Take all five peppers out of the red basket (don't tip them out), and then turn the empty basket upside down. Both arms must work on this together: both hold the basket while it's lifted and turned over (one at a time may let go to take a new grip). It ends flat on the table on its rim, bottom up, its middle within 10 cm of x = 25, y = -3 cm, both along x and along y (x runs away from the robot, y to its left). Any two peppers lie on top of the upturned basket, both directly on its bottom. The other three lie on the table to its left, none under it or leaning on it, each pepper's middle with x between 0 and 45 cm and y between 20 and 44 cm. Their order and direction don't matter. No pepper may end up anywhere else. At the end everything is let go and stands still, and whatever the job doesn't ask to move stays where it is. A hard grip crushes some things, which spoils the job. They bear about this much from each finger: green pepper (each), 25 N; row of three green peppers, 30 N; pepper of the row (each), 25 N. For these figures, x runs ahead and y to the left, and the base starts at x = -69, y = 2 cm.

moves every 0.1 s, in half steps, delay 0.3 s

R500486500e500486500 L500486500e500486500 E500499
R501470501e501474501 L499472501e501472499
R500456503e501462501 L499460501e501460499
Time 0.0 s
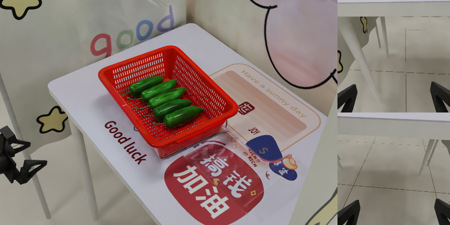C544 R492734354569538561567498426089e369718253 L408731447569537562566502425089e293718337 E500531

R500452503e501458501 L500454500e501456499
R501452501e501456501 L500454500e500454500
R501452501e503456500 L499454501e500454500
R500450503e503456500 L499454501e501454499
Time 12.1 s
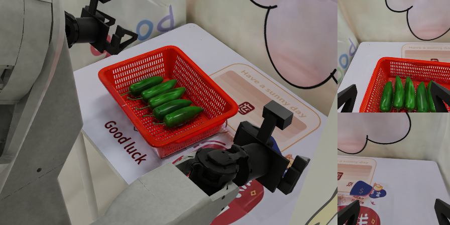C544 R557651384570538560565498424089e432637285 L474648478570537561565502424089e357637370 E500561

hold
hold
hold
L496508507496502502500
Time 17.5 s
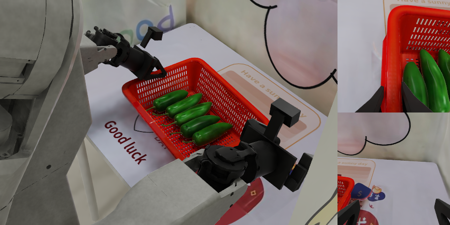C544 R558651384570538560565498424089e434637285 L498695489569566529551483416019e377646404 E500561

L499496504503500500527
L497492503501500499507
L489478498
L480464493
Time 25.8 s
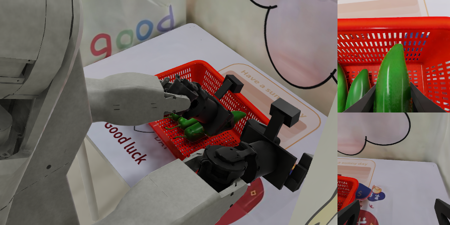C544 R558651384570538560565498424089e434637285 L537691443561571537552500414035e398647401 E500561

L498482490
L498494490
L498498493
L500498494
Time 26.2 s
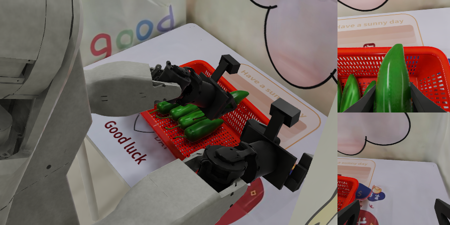C544 R558651384570538560565498424089e434637285 L537680444566563540552500415035e394647403 E500561

L500498494
L500498494
L500498494
hold
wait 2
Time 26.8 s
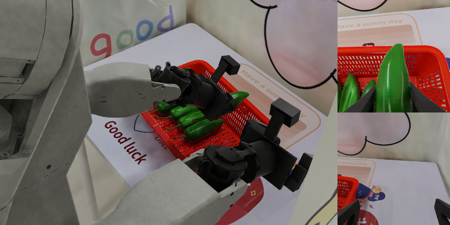C544 R558651384570538560565498424089e434637285 L537680443566563540552501414035e394647403 E500561

hold
L485498514
L472498529500498500500
L437502562500494500500
L411506589500490500500
L392508604501490501500
L387510603502490504500
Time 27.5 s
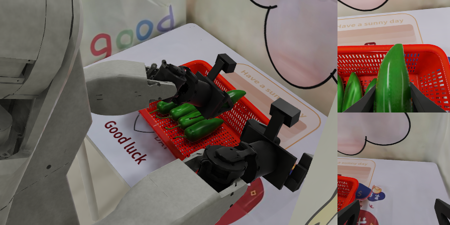C544 R558651384570538560565498424089e434637285 L532680447566563540553499415035e388647405 E500561

L391508599500490503500
L394506599501490501500
L393506597501492501500e420472539
L390506600500492503500e422468537
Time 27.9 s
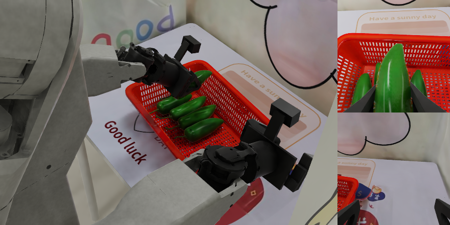C544 R558651384570538560565498424089e434637285 L511681469562563546559500419035e374644411 E500561

L389506602500490503500
L390506603501490501500
L394508596500492500500
L391510596500490503500
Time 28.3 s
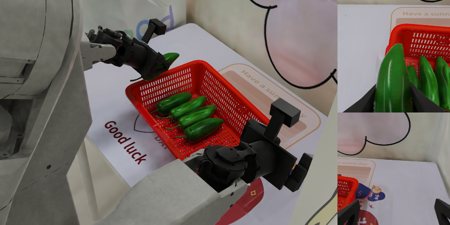C544 R558651384570538560565498424089e434637285 L490682490559563550565500424035e360639418 E500561

L390512600500490506500
L396512597500490503500
L418542575493492507500
L434572557488494513500
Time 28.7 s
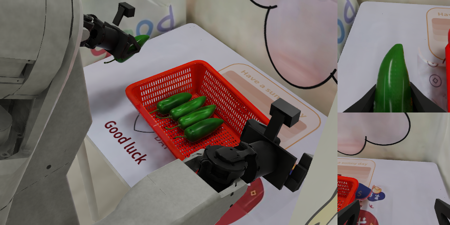C544 R558651384570538560565498424089e434637285 L470682510556563554570500428035e349634423 E500561

L468604525480498520500
L491618508479500521500
L503596503482500514500
L503568505489498509500
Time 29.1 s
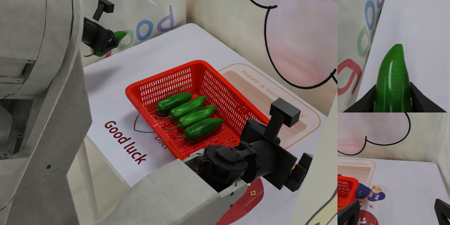C544 R558651384570538560565498424089e434637285 L455696522547571552573501432035e347631428 E500561

L502536507
L503520503
L501506501500500500516
L503502500501502499516
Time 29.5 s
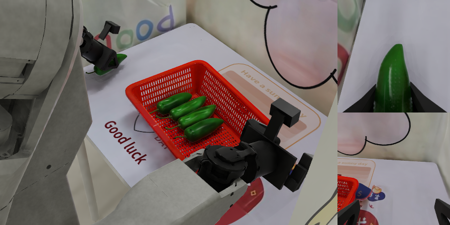C544 R558651384570538560565498424089e434637285 L455712522541579545573501432035e353633431 E500561

L503496500500502500511
L500494500
L500484500
L500472500
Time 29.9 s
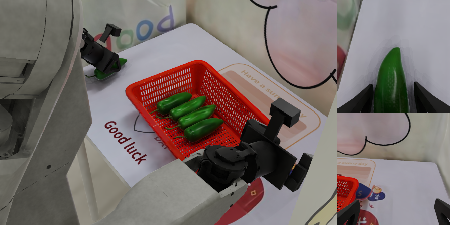C544 R558651384570538560565498424089e434637285 L456713522542579545573500431050e354634431 E500561

L500442500504500496500
L493420502508498491500
L492402491515500486500
L496396478519502482500
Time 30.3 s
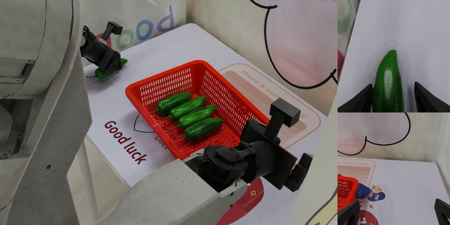C544 R558651384570538560565498424089e434637285 L457707521543578545572500431050e352633430 E500561

L514416448517506483500
L527442430513510488500
L551472409505514494500
L567490394501514499500
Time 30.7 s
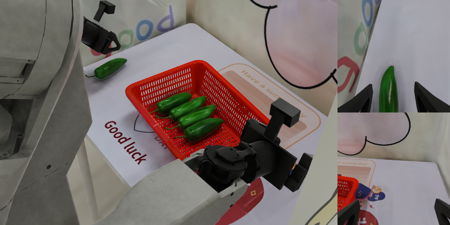C544 R558651384570538560565498424089e434637285 L458686518552566554572500431050e345631426 E500561

L577498386500516500500
L580494389499516499500
L579490399501516499500
L577490400501514499500
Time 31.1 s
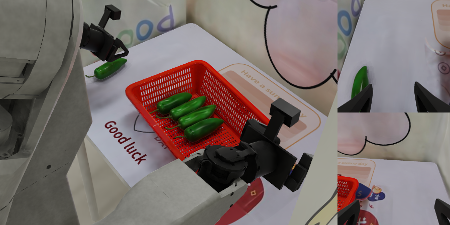C544 R558651384570538560565498424089e434637285 L472684494560564549563500422050e344632420 E500561

L579492396501516499500e539522468
L580492394500516497500
L581492393499514499500
L583490394500514500500
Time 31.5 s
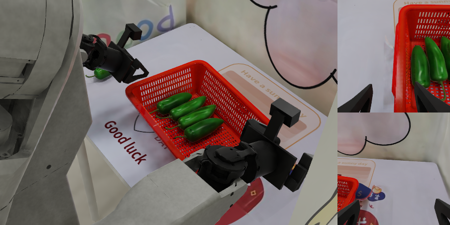C544 R558651384570538560565498424089e434637285 L485684476565563543555501416050e349635416 E500561

L575488409501514499500
L567490421501512499500
L546494448500508500500
L531496468500506500500
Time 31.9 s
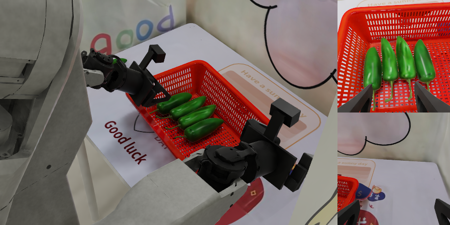C544 R558651384570538560565498424089e434637285 L501683453570562535545499411050e356639410 E500561

L513498488
hold
hold
hold
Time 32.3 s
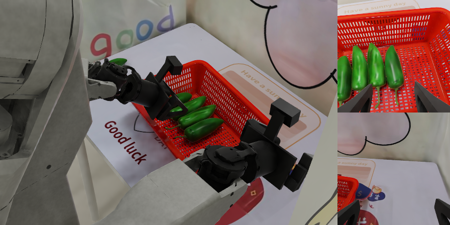C544 R558651384570538560565498424089e434637285 L508682444572562532541499409050e361642408 E500561

hold
hold
hold
L512510505499496504500
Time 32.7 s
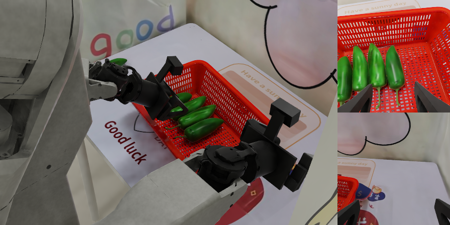C544 R558651384570538560565498424089e434637285 L508682445572562532541499409050e363642408 E500561

L523522507496494510500
L552544514490488518500
L572558518486484522500
L579562519484486521500
L575556521488488516500e613510502
L551550518494492510500
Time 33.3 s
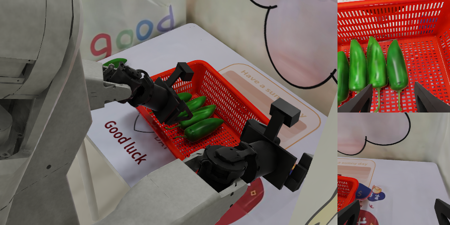C544 R558651384570538560565498424089e434637285 L514693448560573533547501412050e374645407 E500561

L529546518499496504500
L513534506
L507524498
L510520495e507496517
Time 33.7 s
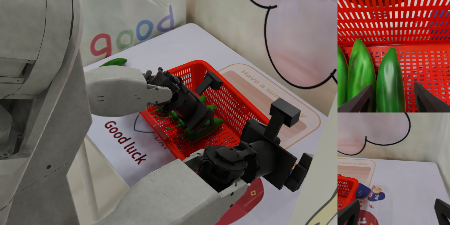C544 R558651384570538560565498424089e434637285 L525704452552579533553501415050e392647406 E500561

L512520495e511496518
L514520496
L509520502
L507510498499498499495
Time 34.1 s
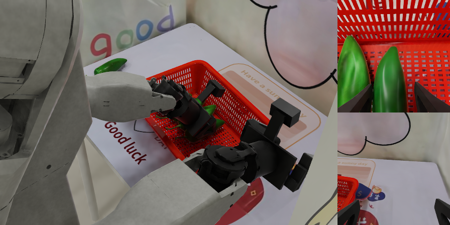C544 R558651384570538560565498424089e434637285 L527709450552579532552500414050e394647408 E500561

L504500498499500499495
L503498497499500499492
L500496500500500500492
L500496500500500500492e498496514
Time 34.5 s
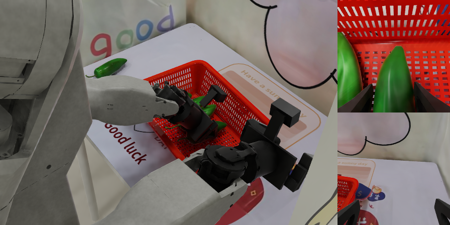C544 R558651384570538560565498424089e434637285 L527712451552579532552500415045e396647409 E500561

L501494499500500500492e497496516
L503488500500500500492
L499484504500498500492
L500464503501500496495
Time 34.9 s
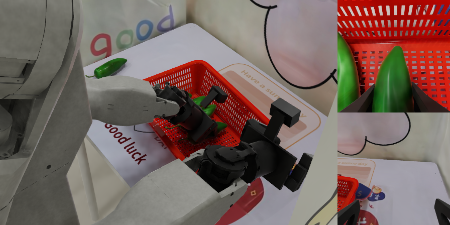C544 R558651384570538560565498424089e434637285 L528712450552580531552500414039e396647409 E500561

L499446501502500494506
L496422502506498490500
L494406500510498485500
L497398497512500481500e458494514
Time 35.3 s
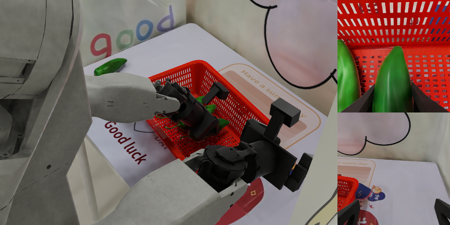C544 R558651384570538560565498424089e434637285 L529705450554578533552500414039e394647410 E500561

L497396500513500479500e459492520
L494426500510500485500
L494450500506500490500
L496480499
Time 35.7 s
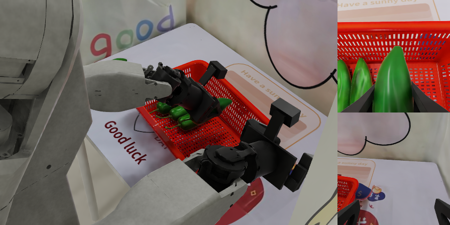C544 R558651384570538560565498424089e434637285 L529686451563568538552500415039e389647411 E500561

L496494499
hold
hold
hold
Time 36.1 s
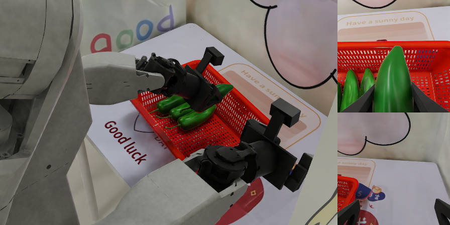C544 R558651384570538560565498424089e434637285 L529680451566564540552500415039e386646413 E500561

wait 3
L495498517
L491500537500496500500
L484502582500492500500
L478500619500490500500
L472502643501490501500
L471500651503488500500
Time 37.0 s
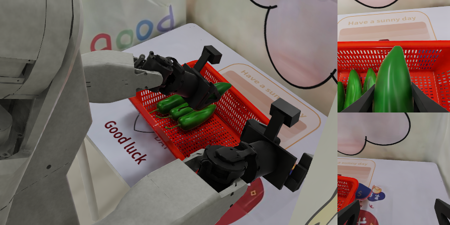C544 R558651384570538560565498424089e434637285 L526681460565564541555499416039e385645417 E500561

L474500648503488500500
L473502642501488501500
L475500643500490500500
L474498648500490500500
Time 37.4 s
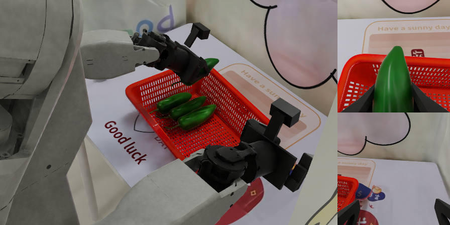C544 R558651384570538560565498424089e434637285 L520682489561564547561500421039e385643427 E500561

L471498651501488501500
L472498649503488500500
L475500643500488500500
L475504640499488501500
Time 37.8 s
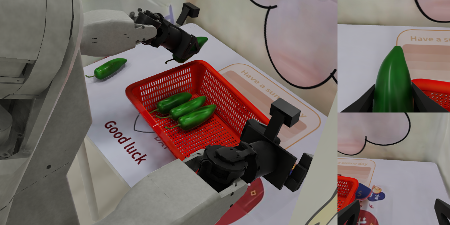C544 R558651384570538560565498424089e434637285 L515683514557564551566500425039e387640437 E500561

L480530613495490506500
L488558583488494511500
L493592542483496517500
L503614508477498520500
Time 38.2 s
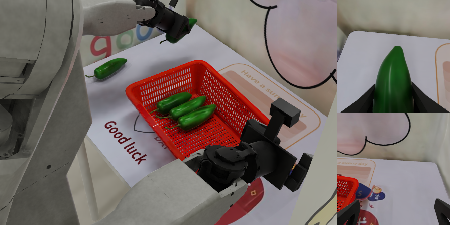C544 R558651384570538560565498424089e434637285 L509689542551567554572501431039e395635448 E500561

L512596492481500515500
L511572494489500509500
L508534499
L506512505
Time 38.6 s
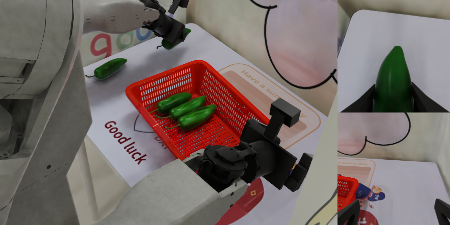C544 R558651384570538560565498424089e434637285 L507708545542578546573501432039e404632453 E500561

L504500504500500500516
L504496504500500500516
L503494503500500500511
L501492501
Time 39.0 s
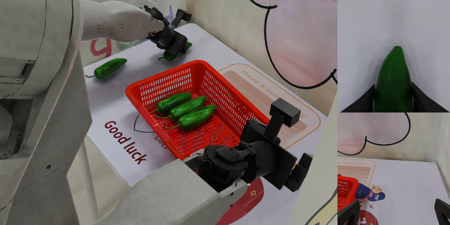C544 R558651384570538560565498424089e434637285 L508714545541579545573501432043e410632453 E500561

L501480499
L501470499
L501434499505502494500
L492410501509500490500
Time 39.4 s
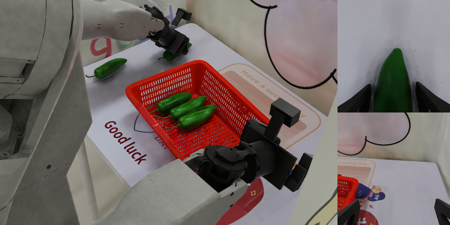C544 R558651384570538560565498424089e434637285 L510711544542579545573501431053e408632453 E500561

L486396485515502484500
L482396469519502482500
L483426429516508485500
L485456399509512489500
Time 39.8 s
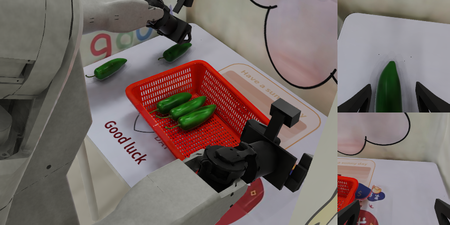C544 R558651384571538560565498424089e434637285 L510695544548572550572500431053e400633451 E500561

L488486369504516495500
L487502355501518498500
L488508348499520502500
L486504352499518502500e439510439
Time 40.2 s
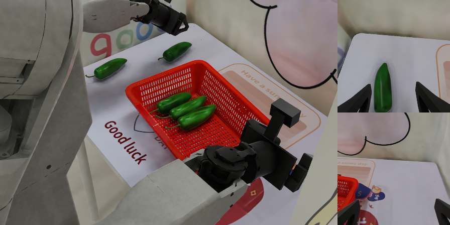C544 R558651384571538560565498424089e434637285 L508682528557563553568500426053e384636444 E500561

L485500359500518500500e444506440
L489502355498518499500
L491504350497518500500
L491502350499518502500
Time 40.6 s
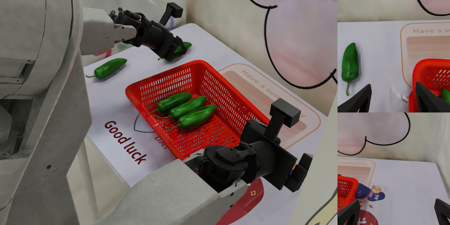C544 R558651384571538560565498424089e434637285 L506682499564562546557501418053e371639433 E500561

L489498368500516500500
L490496379500516500500
L492498415500510500500
L495498445500506500500
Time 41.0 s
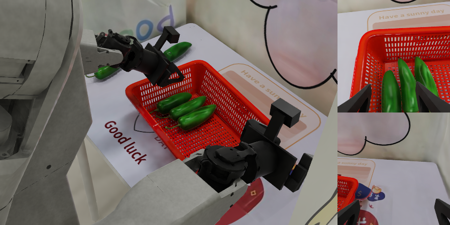C544 R558651384571538560565498424089e434637285 L505682469570562536546500411053e362639425 E500561

L497498479
L500496497
L502496501
L503496503
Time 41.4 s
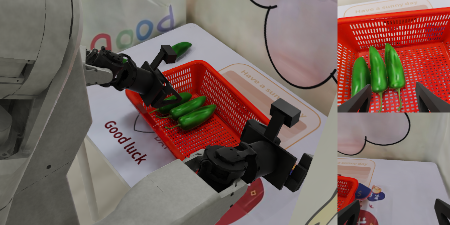C544 R558651384571538560565498424089e434637285 L504683456571563532541499409053e358638421 E500561

L502496501
L500496503
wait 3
L513510503499496504500
L525522508495492509500
L553546515488484516500
L576562516483476522500
L585570516483476522500
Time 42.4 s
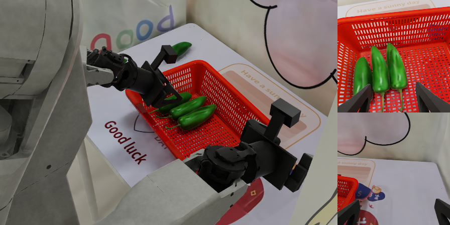C544 R558651384571538560565498424089e434637285 L505685458568565534544501410053e363640419 E500561

L585570516484478521500e642522476
L565564514488486514500e605508496
L545548510495494506500
L517530507
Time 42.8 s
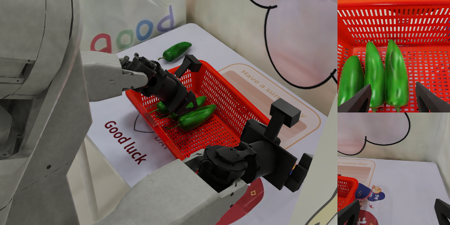C544 R558651384571538560565498424089e434637285 L519700462551578536558501418053e383645414 E500561

L503528503
L507524495
L511526491e509496514
L511524494e510496516
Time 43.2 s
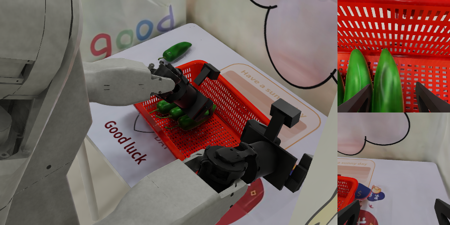C544 R558651384571538560565498424089e434637285 L523706464549579537559501419053e394646415 E500561

L512520492
L506512500498500499495
L501506498498500499495
L498500499500500500492
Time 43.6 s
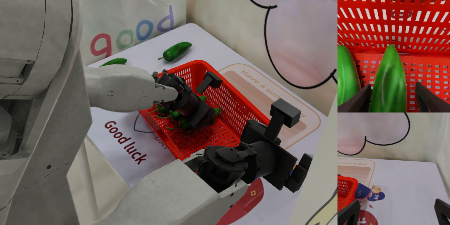C544 R558651384571538560565498424089e434637285 L525711462549579536559501419053e395646416 E500561

L500498497500500500492
L500498497498500499492
L500498497497500500492
L501490498500500500492
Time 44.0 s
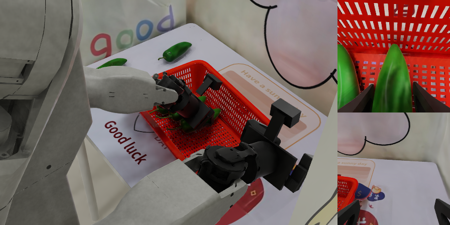C544 R558651384571538560565498424089e434637285 L525712463549579536559501419042e396646416 E500561

L500484497500500500492
L498466499501500498492e488496514
L498450499501500496495e481494515
L497422503508502491506
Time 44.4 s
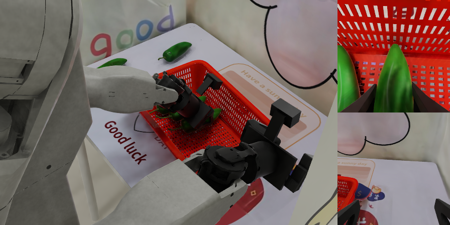C544 R558651384571538560565498424089e434637285 L526711462550579537559500419039e395646417 E500561

L498402506513500485500
L497396500513500482500
L496400502514500481500
L495426503510500485500
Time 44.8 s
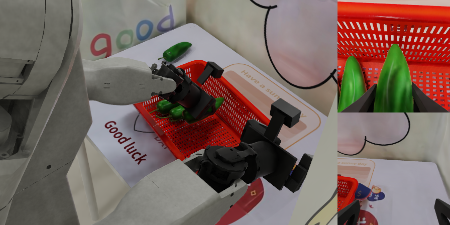C544 R558651384571538560565498424089e434637285 L527696462555574540558500419039e391646418 E500561

L493452505508500491500
L495480503
L497494503
hold
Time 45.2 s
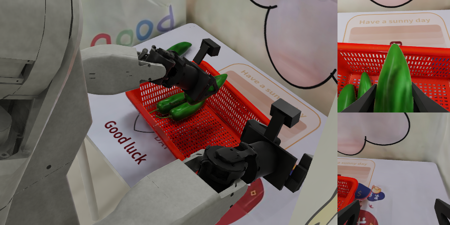C544 R558651384571538560565498424089e434637285 L527680462563564544558499419039e386645419 E500561

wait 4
L484498512
L470498525500496500500
L434504554500494500500
L410506572500492500500
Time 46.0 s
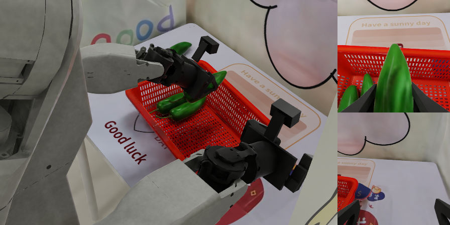C544 R558651384571538560565498424089e434637285 L526680462563564545558500419039e383645419 E500561

L389510584500492503500
L384512587500490503500
L386510581499492502500
L387510580499492502500
